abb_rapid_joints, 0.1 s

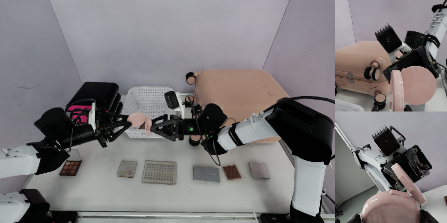R joints 52 112 57 76 -49 49, 198 53 294, -21 95 24, 79 31 -53, 57. L joints -35 62 23 45 36 -2, 210 130 304, 31 -95 9, -95 -31 -4, 21. Camera -166 0 682, 75 1 -67, 1 -100 0
T_ROB_R: MoveAbsJ [52.0,112.1,56.7,75.9,-49.1,48.6], vmax, fine, tool0;
T_ROB_R: g_MoveTo 57.1;
T_ROB_L: MoveAbsJ [-35.4,61.7,22.6,45.2,36.3,-1.6], vmax, fine, tool0;
T_ROB_L: g_MoveTo 20.9;

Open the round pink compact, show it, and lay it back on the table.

T_ROB_R: MoveAbsJ [52.1,112.4,57.0,76.9,-49.7,48.8], vmax, fine, tool0;
T_ROB_R: g_MoveTo 42.9;
T_ROB_L: MoveAbsJ [-30.9,68.4,26.7,50.2,50.4,-8.1], vmax, fine, tool0;
T_ROB_L: g_MoveTo 15.2;
